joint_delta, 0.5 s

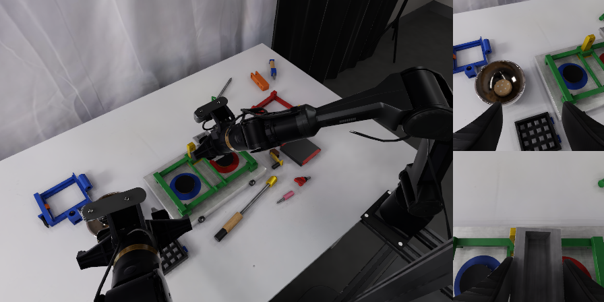R joints 40 109 -75 -46 36 80, 394 -18 128, 67 7 -74, 2 -100 -8, 46. L joints -18 49 -35 -2 30 2, 261 224 228, 74 -19 -64, -27 -96 -2, 55. Camera 0 227 697, 49 -37 -79, -60 -80 0

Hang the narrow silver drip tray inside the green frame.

R558559492416530595487 L500500500500500500499
